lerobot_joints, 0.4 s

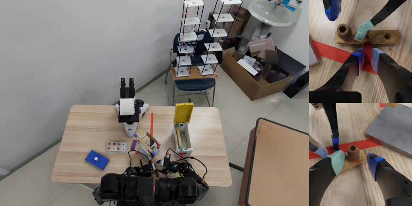R joints 10 31 -49 54 -11 34 43, 199 -35 31, 17 86 -48, 98 -19 1, 33. L joints -2 -26 50 80 -2 -19 14, 164 -11 14, 22 -63 -74, -94 -33 0, 10. Camera -104 -26 1325, 52 1 -85, 3 -100 1
{"right_j1.pos": 10.4, "right_j2.pos": 30.5, "right_j3.pos": -48.7, "right_j4.pos": 54.2, "right_j5.pos": -10.9, "right_j6.pos": 33.6, "right_j7.pos": 43.0, "right_grip.pos": 33, "left_j1.pos": -1.9, "left_j2.pos": -25.5, "left_j3.pos": 49.9, "left_j4.pos": 80.5, "left_j5.pos": -1.7, "left_j6.pos": -19.1, "left_j7.pos": 14.1, "left_grip.pos": 10}

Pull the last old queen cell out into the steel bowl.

{"right_j1.pos": 11.5, "right_j2.pos": 30.7, "right_j3.pos": -51.9, "right_j4.pos": 54.2, "right_j5.pos": -8.1, "right_j6.pos": 32.0, "right_j7.pos": 42.6, "right_grip.pos": 0, "left_j1.pos": -1.9, "left_j2.pos": -25.5, "left_j3.pos": 49.9, "left_j4.pos": 80.5, "left_j5.pos": -1.6, "left_j6.pos": -19.0, "left_j7.pos": 14.3, "left_grip.pos": 0}
